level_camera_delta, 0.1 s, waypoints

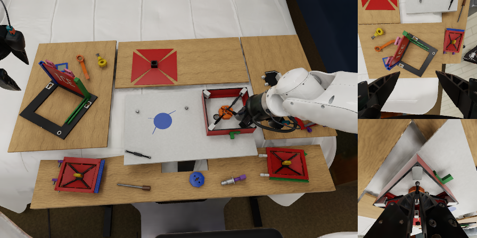R 192 650 341, -30 92 26, -66 0 -75, 7. L -428 486 373, 0 100 0, 6 0 -100, 83. Camera 735, 0 90 44, 100 0 0

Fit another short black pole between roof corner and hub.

R509509493498500498493 L501500500501499499500
